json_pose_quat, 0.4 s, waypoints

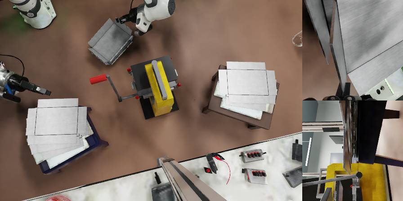R 531 -472 174, 52 85 0, 0 0 -100, 31. L 182 -67 95, -38 -72 -59, 54 -68 49, 3. Camera 872 -43 1078, -20 5 -98, 23 97 0
{"right": {"position": [0.531, -0.472, 0.174], "rotation": [0.682, -0.679, 0.191, -0.190], "gripper": 0.031}, "left": {"position": [0.182, -0.067, 0.095], "rotation": [0.346, 0.869, 0.195, -0.294], "gripper": 0.003}}

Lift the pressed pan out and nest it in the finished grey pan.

{"left": {"position": [0.182, -0.068, 0.070], "rotation": [0.335, 0.871, 0.196, -0.300], "gripper": 0.000}}
